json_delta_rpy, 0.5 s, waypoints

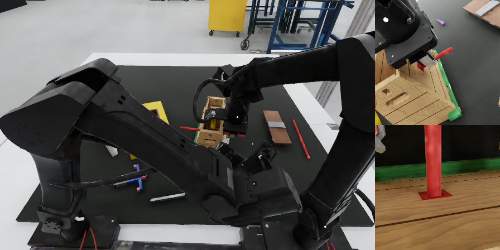R 296 -133 104, 26 -2 -97, 95 -16 26, 14. L 135 -125 179, 93 -25 -26, -35 -81 -48, 90. Camera -208 -4 563, 76 3 -65, 4 -100 0

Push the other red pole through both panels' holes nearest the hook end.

{"right": {"position": {"x": -2.1, "y": 1.9, "z": 4.0}, "rotation": {"roll": -0.2, "pitch": 0.1, "yaw": 0.0}, "grip": 0.29}, "left": {"position": {"x": 0.2, "y": 0.5, "z": -0.1}, "rotation": {"roll": -0.1, "pitch": 0.1, "yaw": 0.1}, "grip": 1.00}}
